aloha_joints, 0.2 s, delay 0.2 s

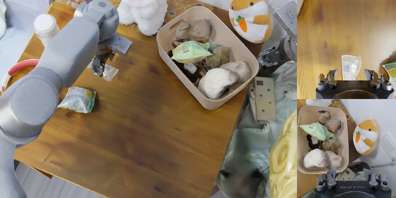R joints -109 -65 42 88 113 -27 -14, 620 -301 293, 42 4 -91, 59 -77 24, 64. L joints -14 -84 102 -27 -30 -4 64, 665 147 38, 4 3 -100, -91 42 -2, 64. Camera 148 -17 1156, 35 2 -94, 5 -100 0
[-0.245, -1.471, 1.777, -0.471, -0.524, -0.066, 1.114, 0.63, -1.903, -1.134, 0.736, 1.539, 1.964, -0.479, -0.245, 0.63]

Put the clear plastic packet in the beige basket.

[-0.215, -1.482, 1.780, -0.432, -0.521, -0.089, 1.103, 0.63, -1.903, -1.134, 0.736, 1.539, 1.964, -0.479, -0.245, 0.63]
